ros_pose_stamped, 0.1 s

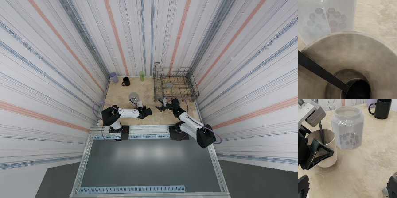R 220 -88 175, 42 86 -29, 89 -45 -3, 80. L 225 98 81, 76 18 -62, 24 -97 1, 77. Camera -167 -2 954, 49 0 -87, -1 -100 -1
right_pose: {position: {x: 0.2198, y: -0.0883, z: 0.1755}, orientation: {x: -0.686, y: -0.415, z: -0.503, w: 0.322}}
right_gripper: {position: 0.0795}
left_pose: {position: {x: 0.2249, y: 0.0983, z: 0.0810}, orientation: {x: -0.893, y: -0.111, z: -0.433, w: 0.049}}
left_gripper: {position: 0.0767}

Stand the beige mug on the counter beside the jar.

right_pose: {position: {x: 0.2208, y: -0.0872, z: 0.1785}, orientation: {x: -0.680, y: -0.418, z: -0.509, w: 0.322}}
right_gripper: {position: 0.0804}
left_gripper: {position: 0.0708}
